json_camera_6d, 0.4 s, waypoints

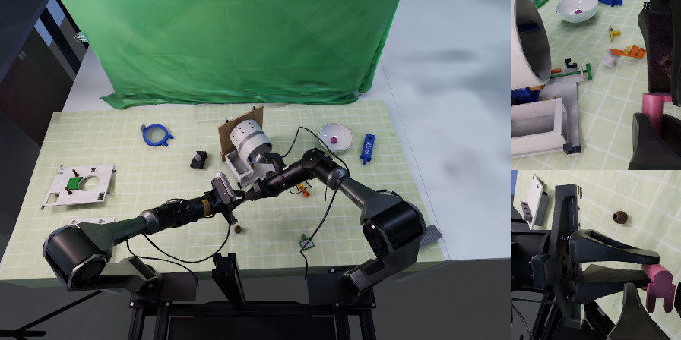R -5 74 866, -73 42 54, 60 1 80, 34. L -38 81 886, 75 -12 65, 42 85 -32, 13. Camera 934, 0 -49 -87
{"right": {"position": [-0.005, 0.074, 0.866], "rotation": [-0.330, -0.908, 0.257, 0.598, 0.010, 0.801], "gripper": 0.034}, "left": {"position": [-0.038, 0.081, 0.886], "rotation": [0.511, -0.513, -0.690, 0.419, 0.849, -0.321], "gripper": 0.013}}

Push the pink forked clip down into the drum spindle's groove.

{"right": {"position": [-0.005, 0.077, 0.871], "rotation": [-0.324, -0.911, 0.257, 0.606, 0.009, 0.796], "gripper": 0.034}, "left": {"position": [-0.038, 0.081, 0.886], "rotation": [0.511, -0.513, -0.690, 0.419, 0.850, -0.321], "gripper": 0.001}}
